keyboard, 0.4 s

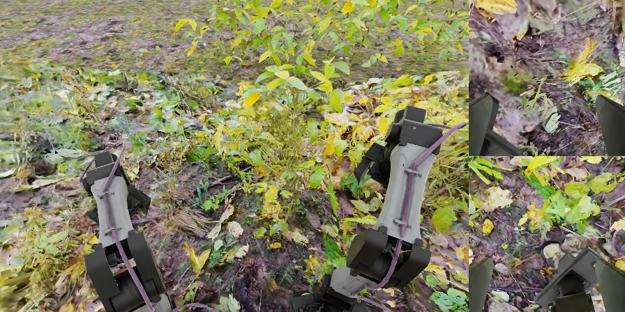R 394 561 452, 28 90 32, 72 3 -69, 87. L -307 685 420, -23 96 19, 50 -5 86, 87. Camera 987, 0 69 72, 100 0 0

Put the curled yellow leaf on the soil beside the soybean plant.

R> d60 f28 s19 k3 e28 j1 L> a27 f71 s18 k2 q29 l2
